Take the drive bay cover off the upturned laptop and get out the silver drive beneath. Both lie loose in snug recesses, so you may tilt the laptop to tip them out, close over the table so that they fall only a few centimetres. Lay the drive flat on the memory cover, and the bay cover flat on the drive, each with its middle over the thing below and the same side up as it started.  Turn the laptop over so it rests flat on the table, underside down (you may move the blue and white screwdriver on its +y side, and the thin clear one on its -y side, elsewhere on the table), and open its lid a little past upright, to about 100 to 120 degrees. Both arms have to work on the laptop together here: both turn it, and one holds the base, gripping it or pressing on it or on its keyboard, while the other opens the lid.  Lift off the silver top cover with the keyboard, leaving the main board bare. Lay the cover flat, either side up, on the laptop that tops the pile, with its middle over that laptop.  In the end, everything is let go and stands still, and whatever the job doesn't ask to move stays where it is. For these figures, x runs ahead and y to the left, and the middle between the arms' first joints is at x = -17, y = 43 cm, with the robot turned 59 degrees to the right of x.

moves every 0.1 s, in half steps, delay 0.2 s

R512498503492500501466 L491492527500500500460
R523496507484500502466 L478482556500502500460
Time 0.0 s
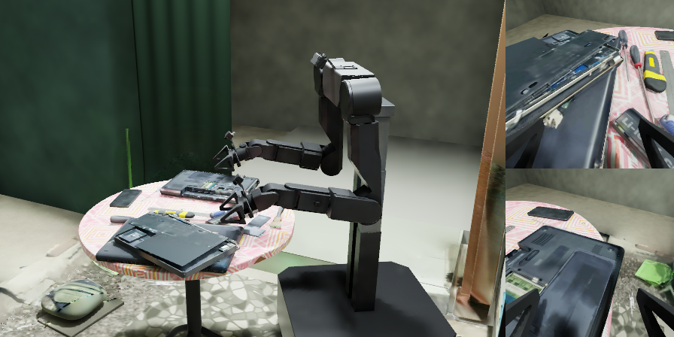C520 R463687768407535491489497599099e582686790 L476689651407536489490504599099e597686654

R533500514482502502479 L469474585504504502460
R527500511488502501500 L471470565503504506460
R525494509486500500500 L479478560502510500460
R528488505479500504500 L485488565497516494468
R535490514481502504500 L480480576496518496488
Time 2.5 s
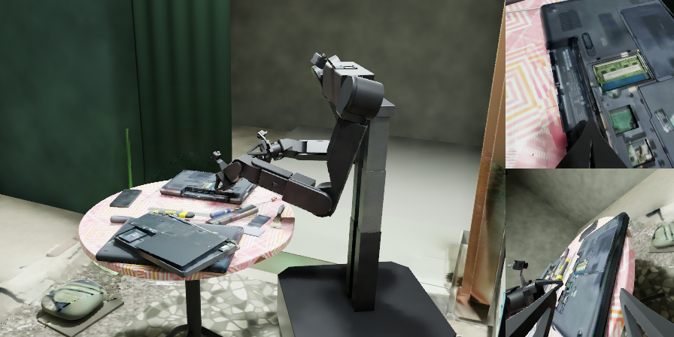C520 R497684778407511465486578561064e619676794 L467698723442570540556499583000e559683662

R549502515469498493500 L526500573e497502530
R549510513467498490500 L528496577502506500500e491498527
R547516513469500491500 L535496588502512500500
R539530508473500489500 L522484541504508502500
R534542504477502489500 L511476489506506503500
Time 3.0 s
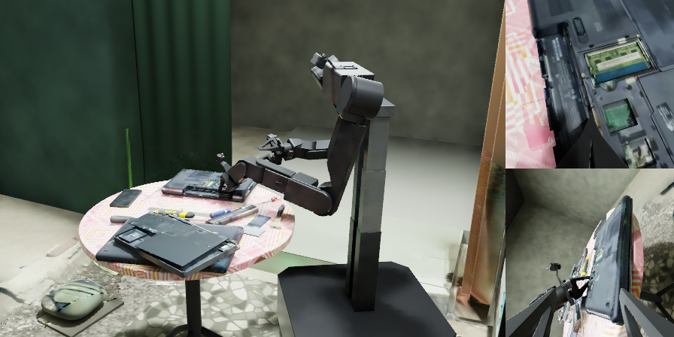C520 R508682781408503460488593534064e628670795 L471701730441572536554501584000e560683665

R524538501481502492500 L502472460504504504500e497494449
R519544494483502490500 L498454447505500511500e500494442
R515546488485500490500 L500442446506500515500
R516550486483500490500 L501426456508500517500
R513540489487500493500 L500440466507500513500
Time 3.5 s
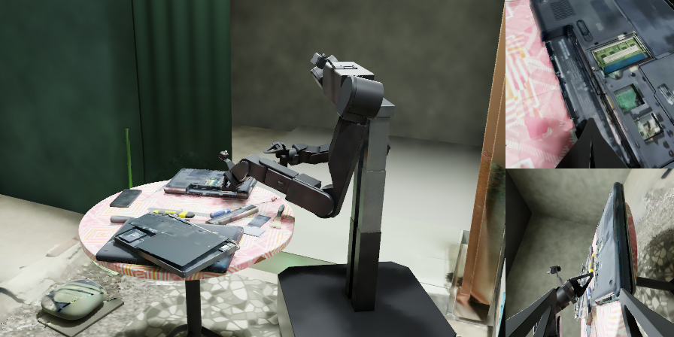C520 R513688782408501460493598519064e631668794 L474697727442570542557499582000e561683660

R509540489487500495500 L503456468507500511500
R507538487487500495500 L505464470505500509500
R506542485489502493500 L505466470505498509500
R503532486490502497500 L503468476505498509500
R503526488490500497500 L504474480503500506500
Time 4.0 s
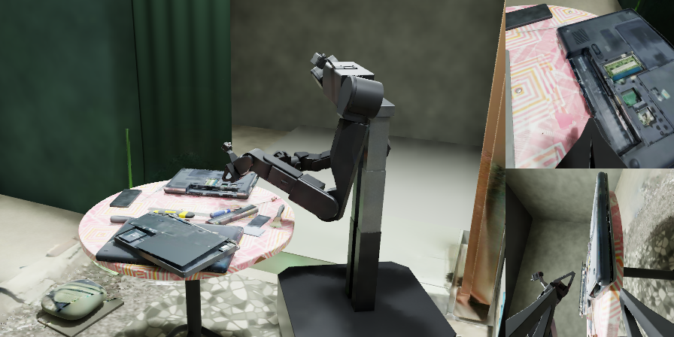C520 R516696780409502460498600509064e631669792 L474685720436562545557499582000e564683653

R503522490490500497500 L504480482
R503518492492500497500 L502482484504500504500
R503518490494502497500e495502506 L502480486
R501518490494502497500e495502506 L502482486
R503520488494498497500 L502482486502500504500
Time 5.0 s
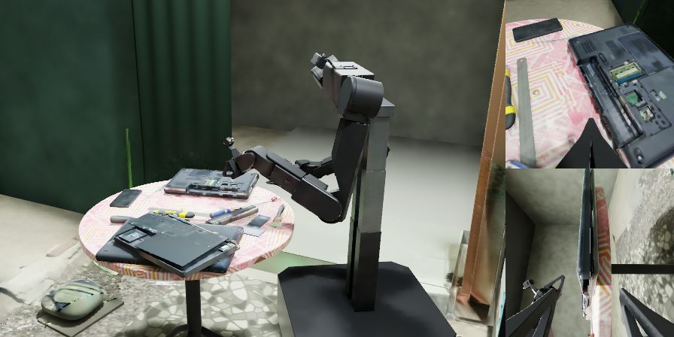C520 R516703777408501461500600502064e630670791 L475679715433557547557499582000e565682649

L500494496
L500494496
L500494496
L500494496
L500496498
hold
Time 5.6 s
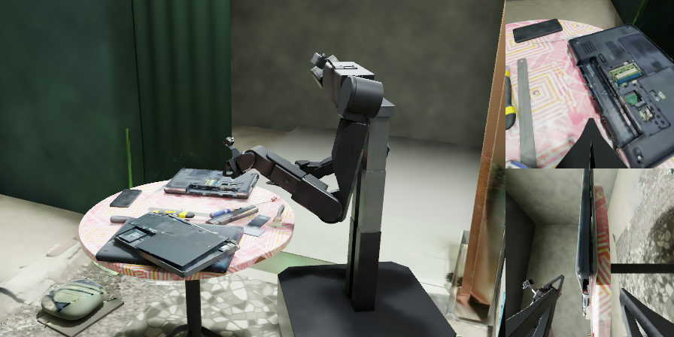C520 R516703777408501461500600501064e629670791 L475678715433557547557499582000e565682649

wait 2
R471500491
R444500482
R430494474
R442492478
R460502482
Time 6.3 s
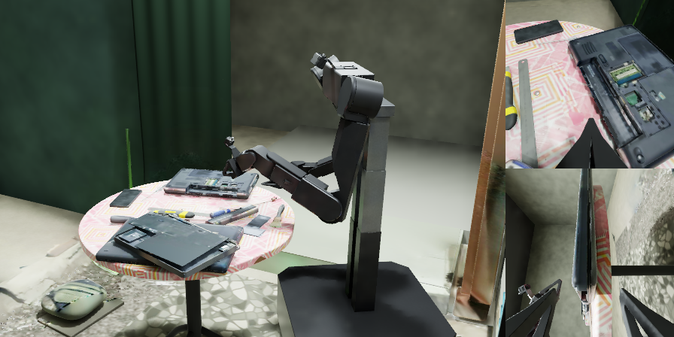C520 R509703775408500460500600501064e625673791 L475678714433557547557499582000e565682649

R470504483
R476502483
R487502489
R491504491498500500494e492504503
R489506491498502498494e490504503
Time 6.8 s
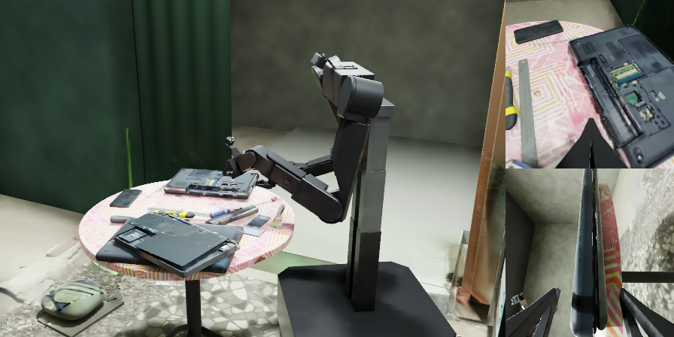C520 R500702772408500460499600501064e617678790 L475678714432557547557499582000e565682649

R487504489
R485498492
R487500495
R487500493
R490502495
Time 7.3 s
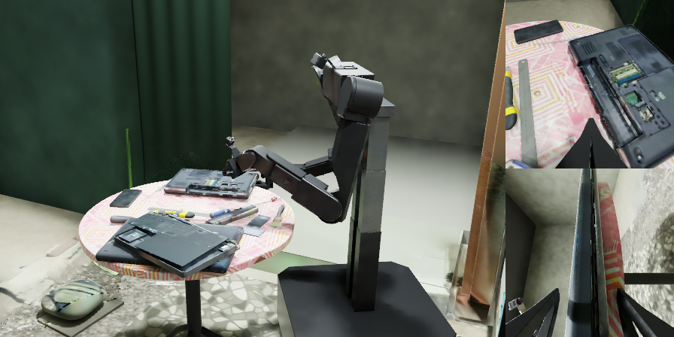C520 R497703770408500461500600500058e614679790 L475678714433557547557499582000e565682649

R496502496500500500460
R500504498500500500460
R502504498500500498460
R502502498500500498470
R502500498500500500470
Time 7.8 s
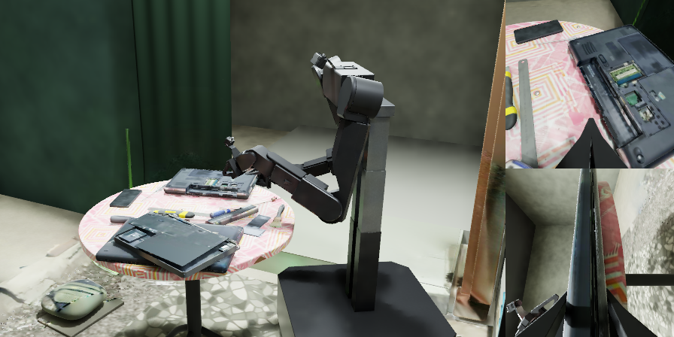C520 R495703769408500461500600500032e613680790 L475678714433557547557499582000e565682649

R502500498500500500470
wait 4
R496472504507496493490 L496494504495506508540
R491444509514494485490 L491488507490512515540
R488418515518492486490 L487486507486514519540
R486408519525486493490 L483480512482518522540
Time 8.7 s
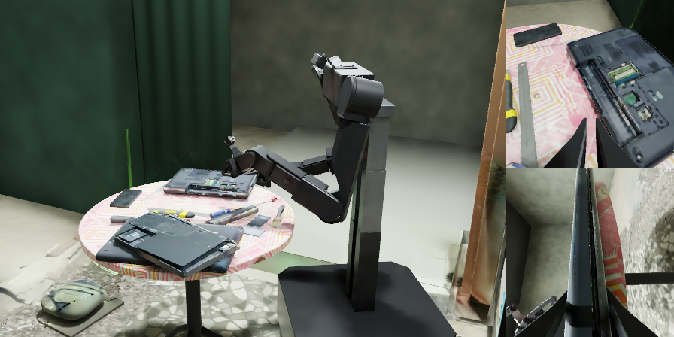C520 R494702770409506460506600502032e612679791 L475677715432555548559502581020e565682648

R482410522530482497490 L480478516479520524537
R486430519524484501490 L483488510484514516522
R482434514526482503490 L483490510484514518507
R478430514530478503490 L482486516479520524500
R472424515538474504490 L478482516477522526500
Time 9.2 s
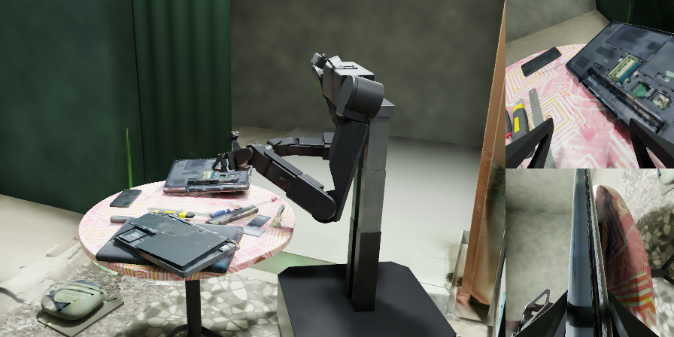C520 R490688775414524454515597521033e607676806 L473672717430548552567522570079e559678642

R475426509538474506490 L472478513477520528500
R478434502535474508490 L476484514477520526500
R480440500535474510490 L478484516477522526500
R483446494535472510490 L478484514477522526500
R485448490533472510490 L476484514477520526500
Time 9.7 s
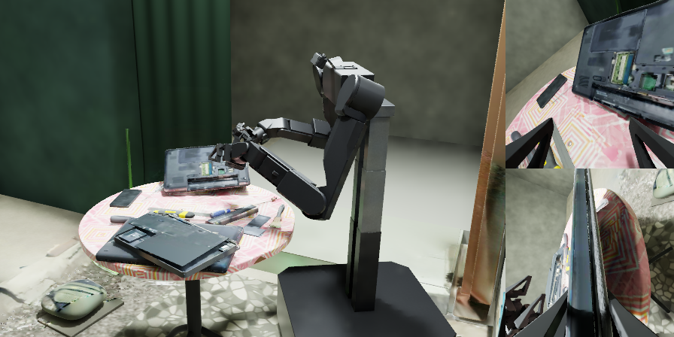C520 R483675779423538448508586551033e593670824 L469667722430540559571549551079e550672637

R487452487533472512490e444462548 L476484514477520526500
R490456485533474514490e449462541 L478484516477522526500
R494460485531474513490 L477482512477520528500
R494460485533474514490 L475484511477520528500
R493462487533474516490 L478484514477520526500
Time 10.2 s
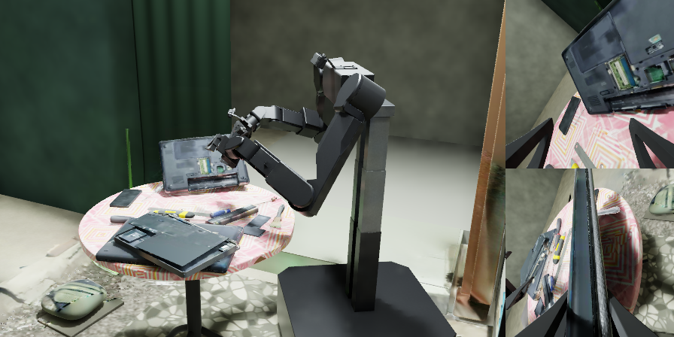C520 R478667779431548446489567573032e579661837 L465661726433534566563573527079e540663633

R491462487532474520490 L477484512475520525500
R491462487530476519490 L477482512477520528500
R491462487530478519490 L473484511477520528500
R494466485528478519490 L477488510477518524500
R498470486522480518490 L479488508482514520500
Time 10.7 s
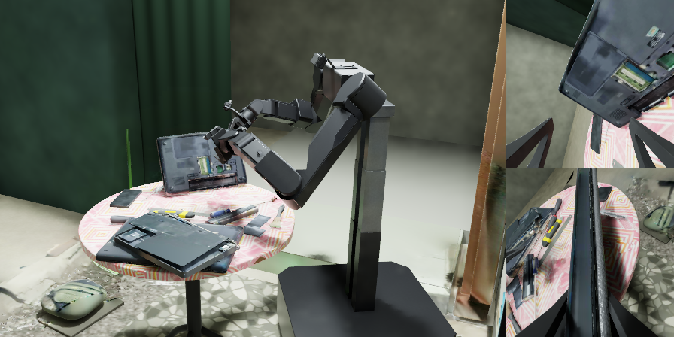C520 R476662776437556446467543584032e569651845 L462655730439530574545589501079e531653630

R499474488518484516490 L481492504484510516500
R501480492511490509490 L486500500489504509500
R501480492509490509490 L486498500491506509500
R501480492511488513490 L486494502489508513500
R501480492515488514490 L480492502486508515500
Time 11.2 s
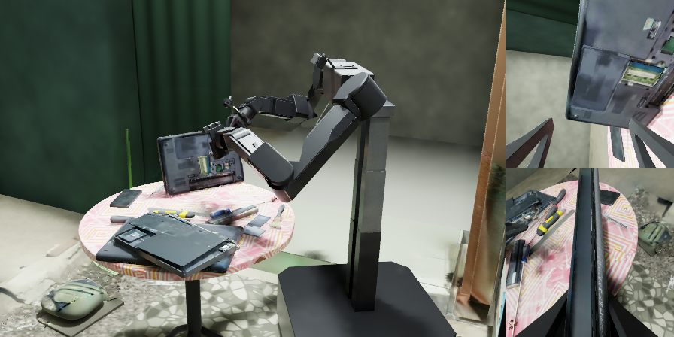C520 R475659774439559448453526584032e564645848 L460652733444530577532594487079e524645629

R503480492515488514490 L481490504486510515500
R501482492509490511490 L484496500491504511500
R501482494503496506490 L488500497493500505500
R500484496501498506490 L492506497
R500482496501498506490 L492504497
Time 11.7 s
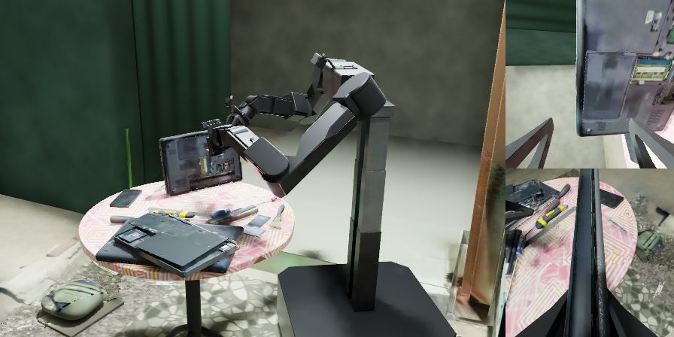C520 R476658773439560448445515582032e563642849 L458650734447529579522595479079e521641629

R500484496 L490502497
R500484496501498506490 L490502497
R500484496 L490502497
R500484496 L490502497
R500484496 L490500497
R500484496 L492500497
R500486496 L494500497
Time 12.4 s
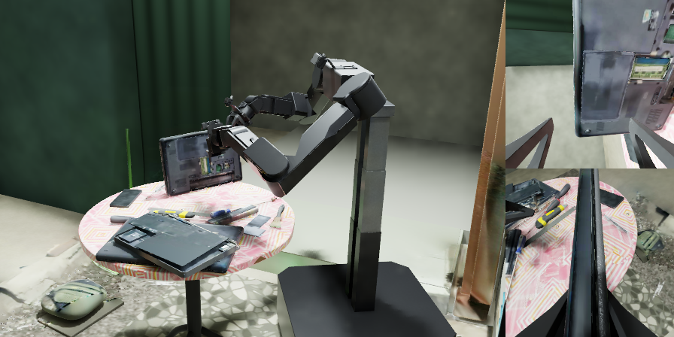C520 R476658773439560449445515582032e562642849 L458651734447530579522595478079e521641629

R500486496 L494502497
R500486496 L494502497
R500486498 L494502497
R500486498 L494502497
R500488498 L494502497
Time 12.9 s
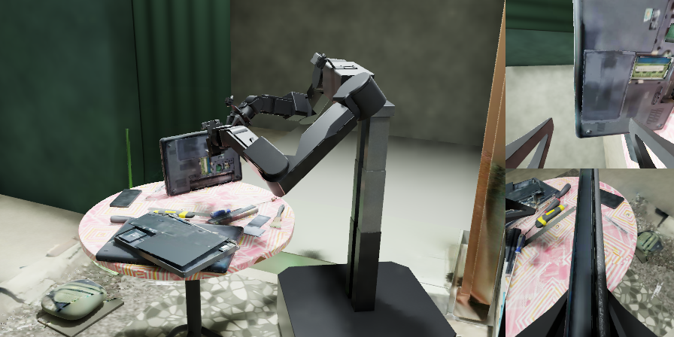C520 R476658773439560449445514582032e562642849 L458651734447530579522595478079e521640629

R500488498
R500486498
R500486498
R500488498
R500490498 L485508525494500497500
R502492498 L471518549489500495500
R502492498 L472512557492502497500
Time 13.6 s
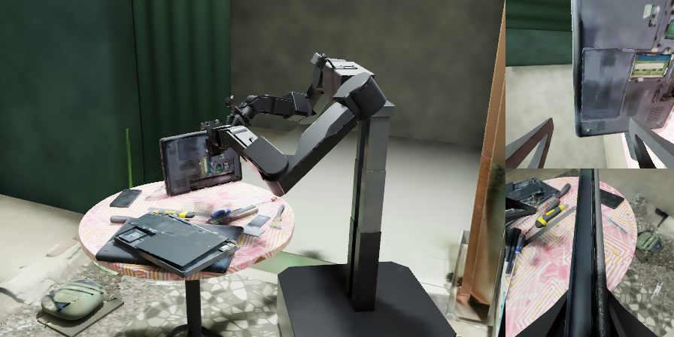C520 R476658773439560449445514582032e562642849 L456652733446532578522595476079e520640631

R502496500 L480508570494506497500
R504498500498500502490 L473522563489502495500
R504498502 L475518544490500497500
R504500502 L488506541498502498484
R504502502 L489512531500502498484
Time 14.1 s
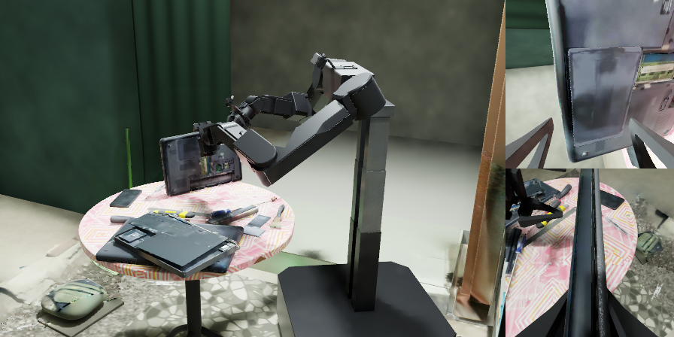C520 R476658773439560448444513582032e563642849 L449656744447541574525591467079e513636641

R504502504 L490520519500500498492
R504504504 L500518516
R511504493504500504490 L514514500506502503500
R518502484511500507490 L521508488513502507500
R523502474513500507490 L532514479517502508500
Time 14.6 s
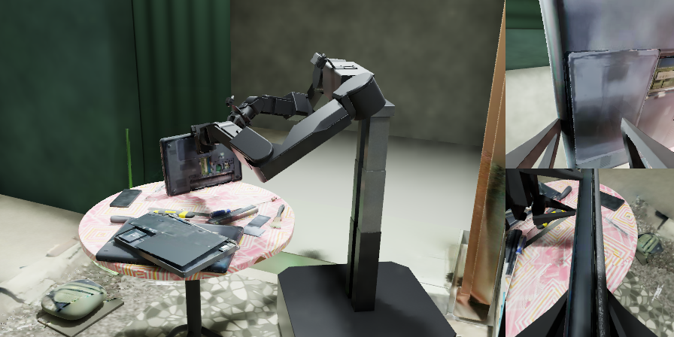C520 R476658773438559448444513582032e563642849 L446657748447540575523592467063e511636645

R523502474513500507490 L533516471517500508500
R523504472513500507490 L533508475521500510500
R521504472513500507490 L533508477523502511500
R521504472511500505490 L533512473523502511500
R521506472511500505490 L529510473523500511500
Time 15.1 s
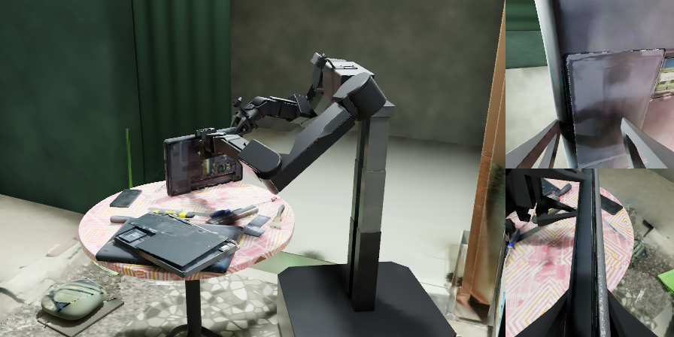C520 R481657767432559456443496582032e561645847 L450658743444522580512598481063e518643639

R521506470513500507490 L529514473525500511500
R521508472511500507490 L525512475521500510500
R514508481 L516514482514498503500
R512508485504500500490 L508510483512498503500
R512508485506500501490 L508510483513498505500
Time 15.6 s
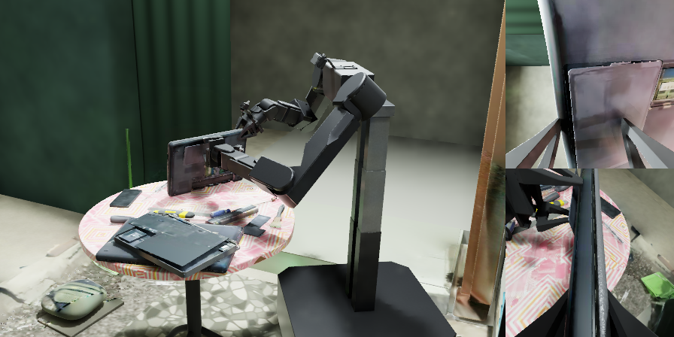C520 R485657761427558463444481581032e558651842 L457659737444500583500600500063e528653634

R512508485504500500490e504526478 L508514481512498503500
R510508485504500500490e504528478 L508514481510498503500
R507508487 L502508484508496503500
R505506490 L501504488508496501508
R505508494 L503496488510498503508
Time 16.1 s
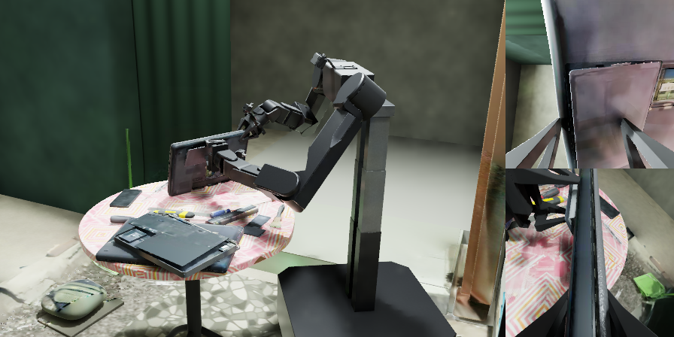C520 R487658758425558467445474579032e558654840 L459659734444489582494599509063e532656633

R505506494 L503496490508498503504
R505508494 L501502494
R505508492 L500502496
R505508494 L500502496
R505508492 L500502496
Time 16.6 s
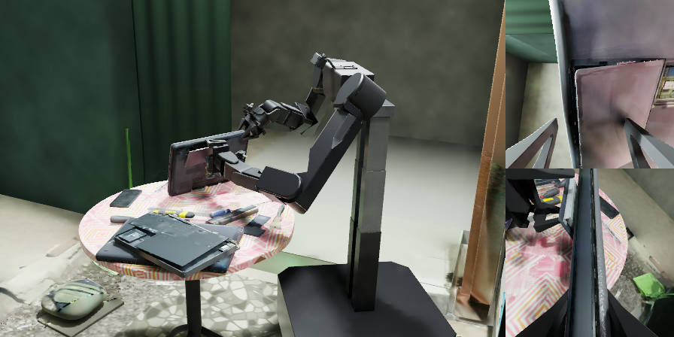C520 R487658758425558467445473579032e558655839 L459659733444485582491599513070e533658633

R505508492 L500502496
R505508494
R505506494
R505508494
R505508492
R505508494
R505508492 L500500500502502498500
R505508494 L500500498
R505506492 L500504498
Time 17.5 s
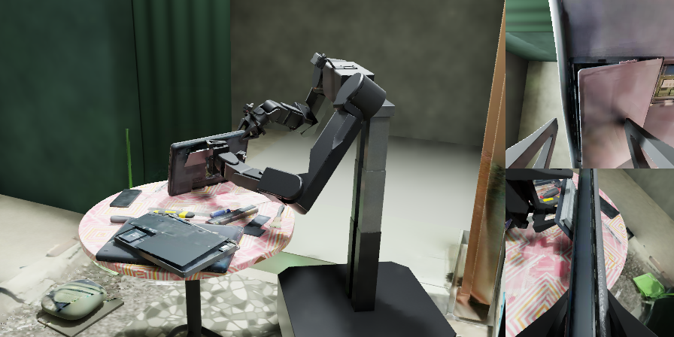C520 R487658758425558467445473579032e558655839 L459659732444484581492599513070e534659633

R505508494 L500508496
R505508492 L500512498502500496495
R505508494 L498518498500500496495
R505508492 L498518502489500489490
R505508492 L495514508478500483490
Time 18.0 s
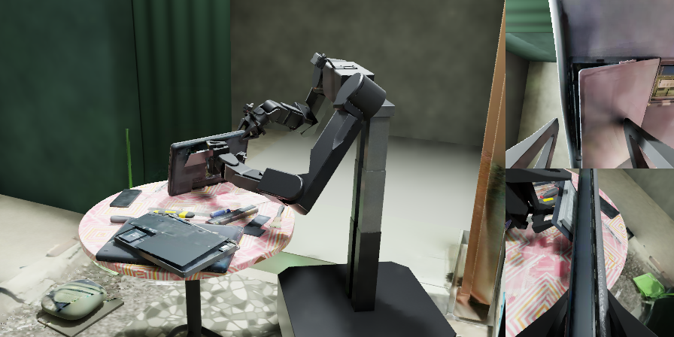C520 R487658758425558467445473579032e558655839 L460660732444484581492599514067e534658633

R505508494 L501494508473504485490
R505506494 L500472514475506487490
R505508494 L504472515473506487490
R505508492 L508486515471506485490
R505508494 L509490511475508485490
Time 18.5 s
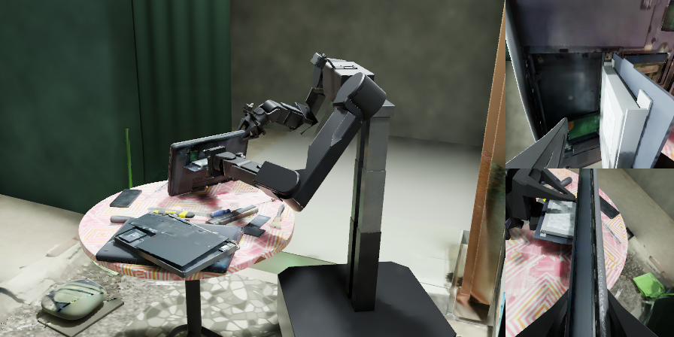C520 R487658758425558467445473579032e558655839 L458667731442513581511599492047e530653630

R505506494 L507490507479506488490
R505508494 L506494505485504492490
R505508494 L510494505490504497490
R505508492 L509496507496504500490
R505508492 L507490509500504502490
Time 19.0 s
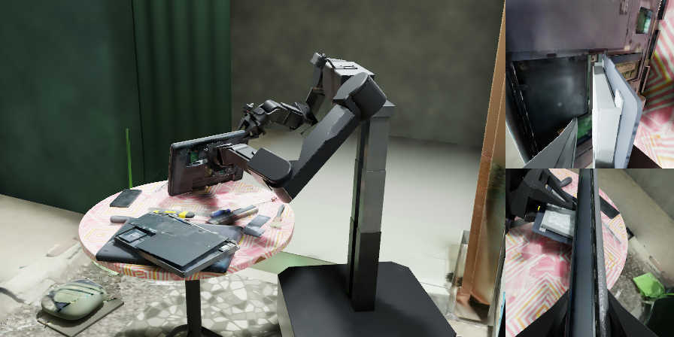C520 R487658758425558467445473579032e558655839 L458669731447536577523593473027e524645629

R505508494 L505488507500504502490
R505506494 L505490507500504502492
R505508492 L504488504500502502494
R505506494 L503488506500502502495
R505506494 L505488507500504502495
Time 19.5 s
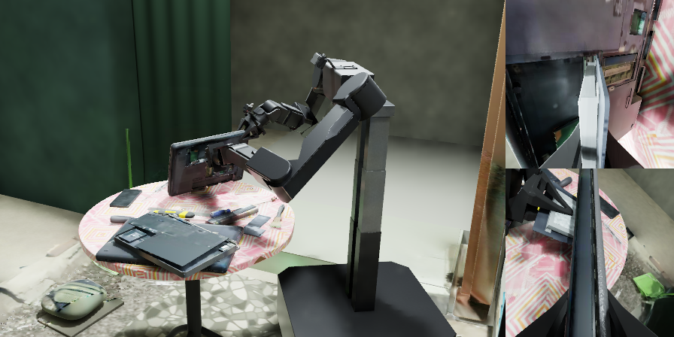C520 R487658758425558467445473579032e558655839 L459670731447537577524593471013e524645629

R505508492 L505488507500504502505
R505506492 L503488506
R505508492 L503488506
R505508492 L503488506
R505506494 L503488506
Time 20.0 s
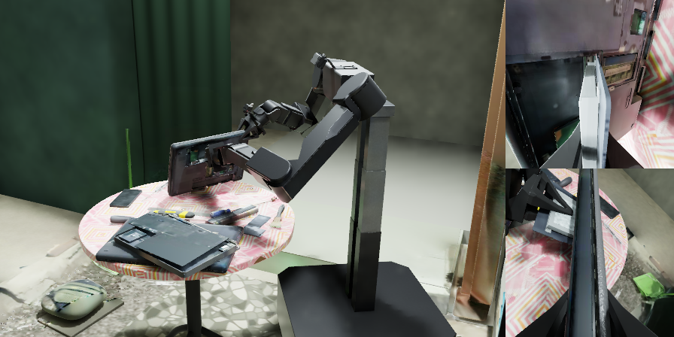C520 R487658758425558467445473579032e558655839 L459670731447537576524593471012e524644629

R505506494 L503488506
R505508494 L504490504
R505506494 L504496502
R505508494
R505508492
R505508494
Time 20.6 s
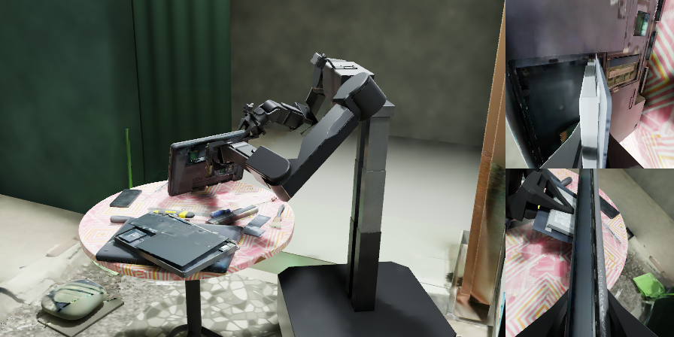C520 R487658758425558467445473579032e558655839 L459668732448537577522593471012e523643629

R505508494 L507494495
R505508492 L511490487
R505508492 L516480480
R505508494 L517474472
R505506494 L520466464500498500500
R505508494 L519458458
R505508492 L517458458508492497500
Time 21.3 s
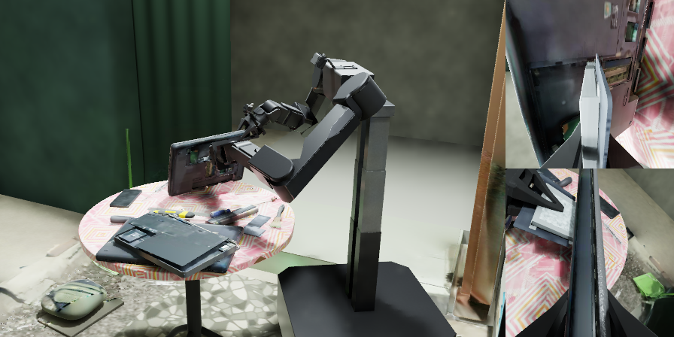C520 R487658758425558467445473579032e558655839 L464667728450538577524592470012e526642624

R505508494 L516468460513486489500
R505506492 L518484460520480478500
R505508494 L523502458528476467500
R505506494 L519508458528470465500
R505508494 L515506457528468465500
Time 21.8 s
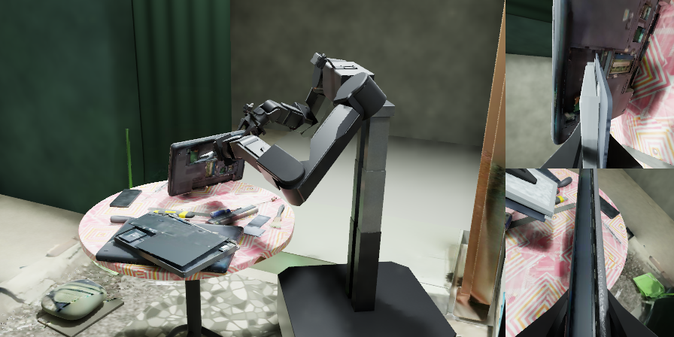C520 R487658758425558467445473579032e558655839 L468659718446536576539591484012e533642616

R505508492 L514504463530470467500
R505506494 L512506461530470467500
R505508494 L512508461528470465500
R505508492 L514508459528470465500
R505506494 L514506459528470467500
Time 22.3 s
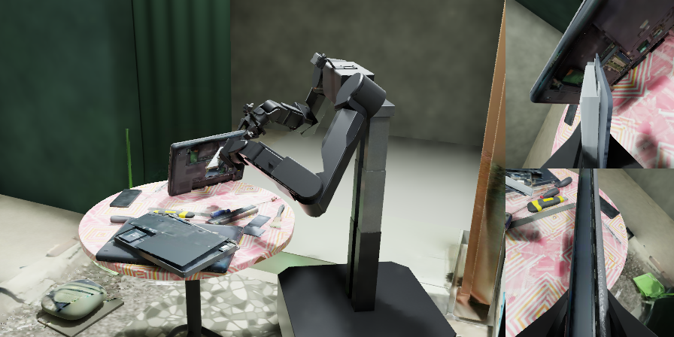C520 R487658758425558467445473579032e558655839 L472661709438537570566572521012e546651613

R505506494 L516510460528470465500
R505508494 L516510460530470465500
R505508492 L518510460530470465500
R505508494 L520514462530470465500e561540513
R505508492 L520514462532470465500e563542517
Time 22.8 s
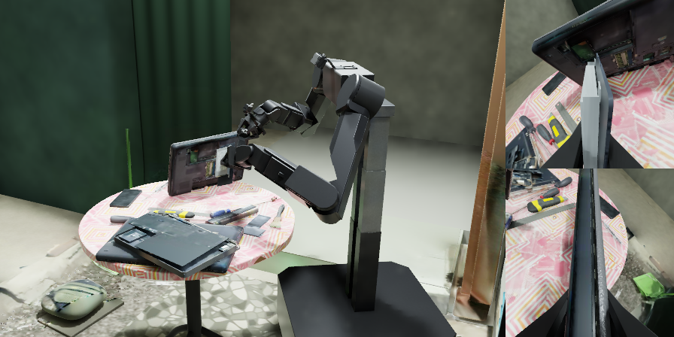C520 R487658758425558467445473579032e558655839 L476662700434541563575537555012e558658612

R505506494 L522514468536468468500
R505508494 L522512478535470472500
R505508492 L526514483535474472500
R505508494 L524516479533474471500
R505506494 L525518477535472474500
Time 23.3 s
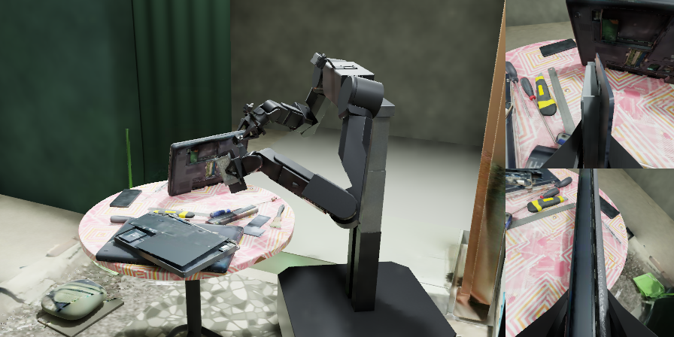C520 R487658758425558467445473579032e558655839 L481666690430545556561495579012e572666615

R505508494 L526520479535472476500
R505506492 L530524481537472476500
R505508494 L528524481537472476500
R505506494 L528528479537470476500
R505508494 L528528479537468476500
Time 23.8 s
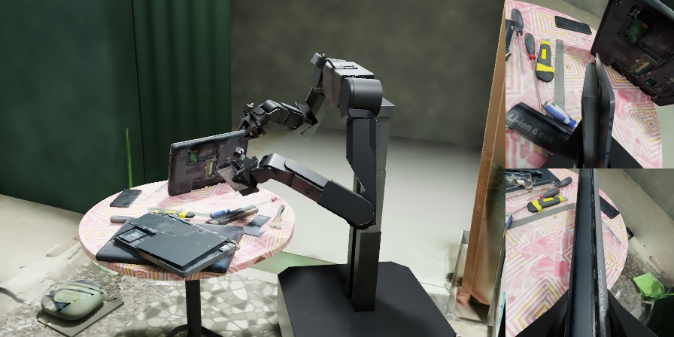C520 R487658758425558467445473579032e558655839 L487672684428546552534458584012e585673622

R505508494 L530528479539468476500
R505508494 L530528479539468476500
R505506494 L531528475539468476500
R505508494 L531528475539468476500
R505506492 L531530473537468476500
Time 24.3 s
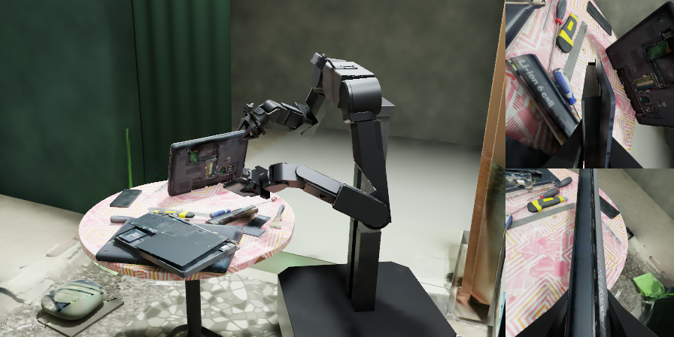C520 R487658758425558467445473579032e558655839 L493679678425547547498428570012e599679633

R503506494 L531530473537468476500
R503504494 L531530475537468476500
R503506494 L529532475537468476500e536514578
R505506494 L524536481528476483500
R505506494 L520540484521480488500
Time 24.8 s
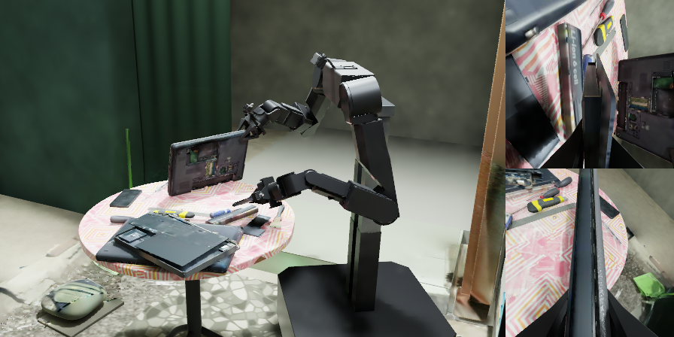C520 R487658758425558467445474579032e558655839 L500686672424550541465414538012e609683647

R503504494 L519556488511490489500
R503504494 L517566492505494490500
R505506494 L515560496503496492500
R505506494 L514552498505496494500
R505506494 L510542499505498494500
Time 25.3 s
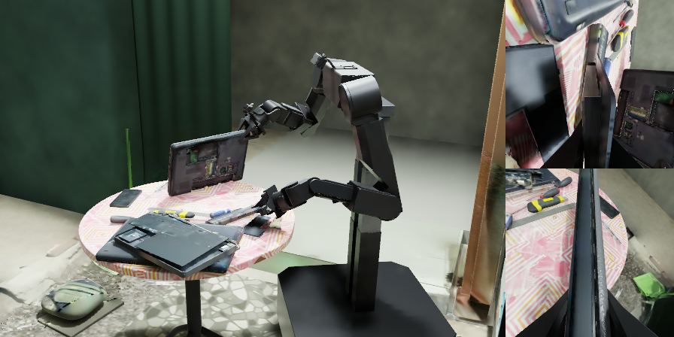C520 R487658758425558467445474579032e558655839 L503694669422549539457413525012e614683656

R503506494 L510540499503498494500
R503506494 L508528499
R503506494 L510520499503498494500
R503504494 L510516501
R503506494 L508512501
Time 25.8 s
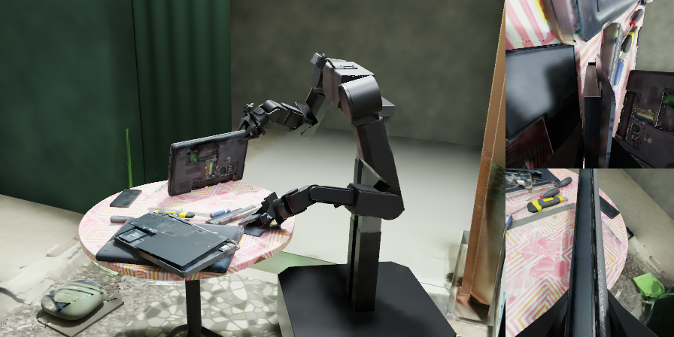C520 R487658758425558467445474579032e558655839 L503699669423550540457413524012e616683657

R503504494 L508512501
R503504494 L508512501
R503504494 L508514501
R503504494 L508512501
R503504494 L506510501
R503504494 L506510501
R503504494 L506510499
R503504494 L506510501
R503506494 L506510499
R503504494 L506510501
R503504494 L506510501
R503504494 L506508501
R503504494 L506508501
R503504494 L506508501
R503504494 L506510501
R503504494 L506510501
R503504494 L504508498
R503504494 L504506498
R503504494 L504506498
